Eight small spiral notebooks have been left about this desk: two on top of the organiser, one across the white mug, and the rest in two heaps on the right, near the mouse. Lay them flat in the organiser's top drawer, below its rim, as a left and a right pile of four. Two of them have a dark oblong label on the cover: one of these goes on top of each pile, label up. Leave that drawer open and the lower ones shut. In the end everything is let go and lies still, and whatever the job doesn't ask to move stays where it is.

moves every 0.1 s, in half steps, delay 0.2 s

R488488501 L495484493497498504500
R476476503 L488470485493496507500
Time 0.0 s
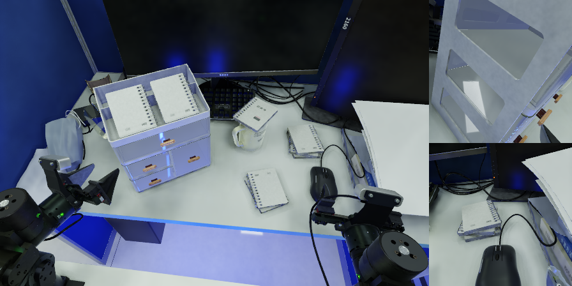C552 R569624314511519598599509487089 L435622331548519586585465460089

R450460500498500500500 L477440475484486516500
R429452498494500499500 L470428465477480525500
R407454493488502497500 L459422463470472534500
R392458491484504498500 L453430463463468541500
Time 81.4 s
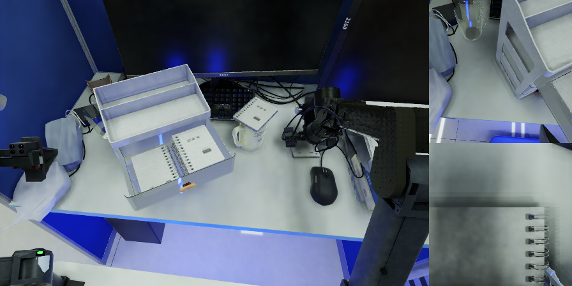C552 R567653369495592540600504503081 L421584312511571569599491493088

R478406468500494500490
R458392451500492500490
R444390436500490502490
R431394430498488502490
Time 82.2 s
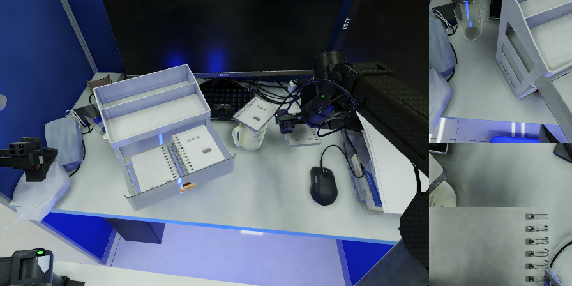C552 R550618354490591540599505514081 L421584312511571569599491493088

R396432436496488500490
R390442441498488500490
R388446443498490500490
R385456445498490500490
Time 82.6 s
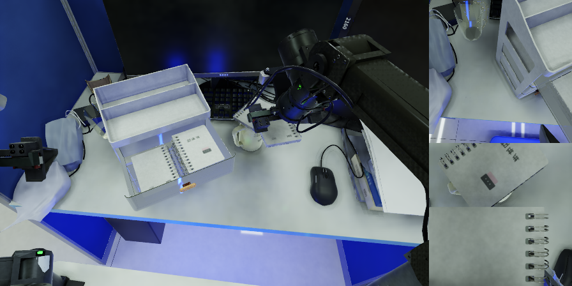C552 R529603342485591538597506525081 L421584312511571569599491493088

R381468448498490498490
R379484448496490498490
R379490448498492498490
R381502450498494498490
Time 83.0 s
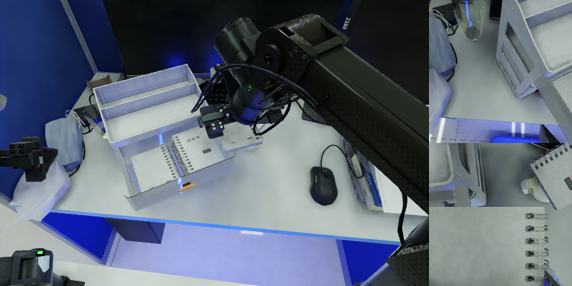C552 R504594332480591536593507535081 L421584312511571569599491493088

R379510450500494498490
R390512459500496498490
R399510468500496498490
R433506482
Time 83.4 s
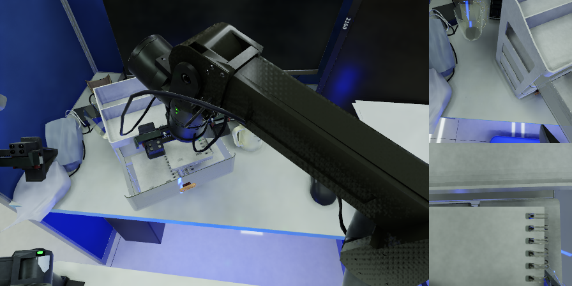C552 R478594321477591534590508542081 L421584312511571569599491493088

R456504487
R485500496
hold
R510500503
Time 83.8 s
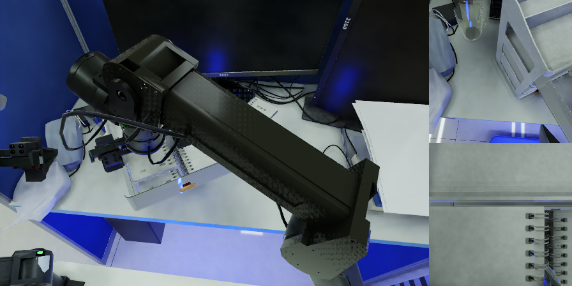C552 R464596317475591533589508544081 L421584312511571569599491493088

R509498505
R507498505
R506498503
hold
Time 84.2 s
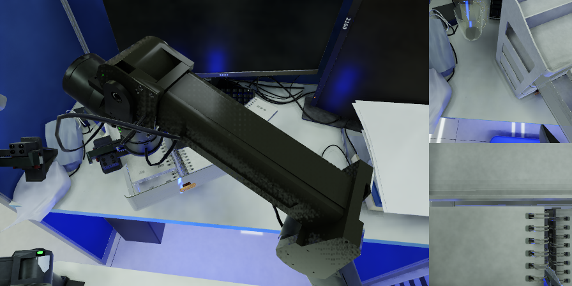C552 R464596317477591533590507544081 L421584312511571569599491493088

hold
hold
R500518500
R500534500
R496534502
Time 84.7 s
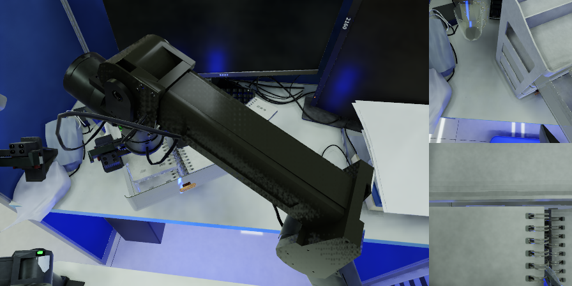C552 R465596317478592533590506543081 L421584312511571569599491493088

R493524505505500505490
R493518505505500505490
R493518505503498506490
R494514503
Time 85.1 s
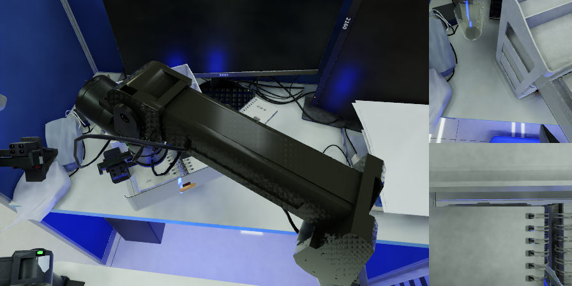C552 R465605317480592533590505543081 L421584312511571569599491493088

R494510503
R494502501
R494498499
R494498499500498504514
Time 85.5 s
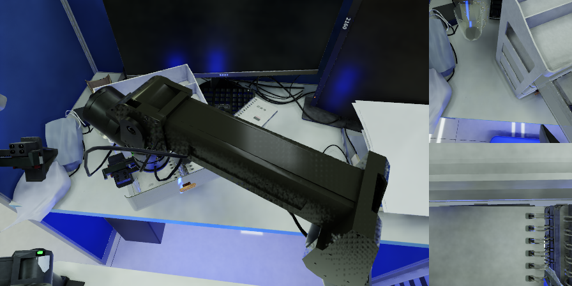C552 R465609317479592534590505543081 L421584312511571569599491493088

R494498499500498502508
R494498499500498502506
R496496498
R496498498
